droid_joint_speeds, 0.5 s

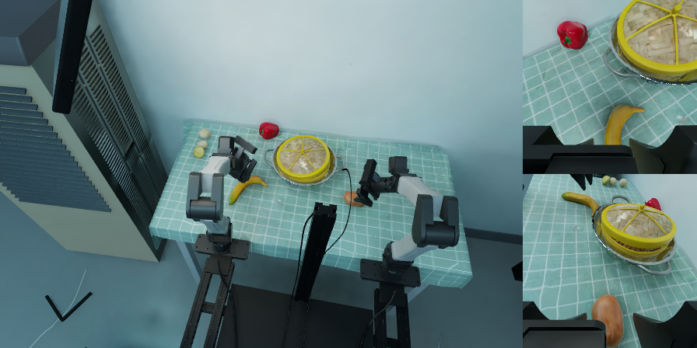R joints 5 78 41 -23 -44 -65, 280 -183 89, 29 73 -62, 96 -22 19, 74. L joints 5 73 38 -19 23 31, 291 280 82, 58 -34 -75, -53 -85 -3, 55. Camera -490 57 1155, 59 11 -80, 17 -99 -1

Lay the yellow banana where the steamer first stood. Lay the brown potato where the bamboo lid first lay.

[-0.05, -0.25, 0.22, -0.52, -0.02, -0.07, 0.00, 0.03, -0.24, 0.26, -0.52, 0.03, 0.04, 0.26]
